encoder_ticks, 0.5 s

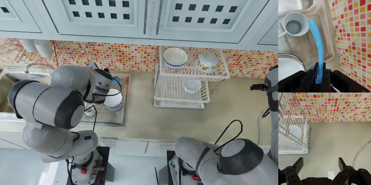R joints -16 -32 -34 -137 5 129 -51, 348 -655 394, 48 -1 -88, -1 -100 0, 88. L joints 18 -5 -36 -149 -84 176 -10, 513 227 183, 54 -19 -82, 79 -22 57, 15. Camera -156 -5 1109, 52 1 -85, 5 -100 2
1871,1684,1661,493,2099,3516,1473,88,2252,1993,1642,351,1087,4055,1937,15

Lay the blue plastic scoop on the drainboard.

1871,1684,1661,493,2099,3516,1473,88,2184,2091,1736,345,1647,4150,1368,0
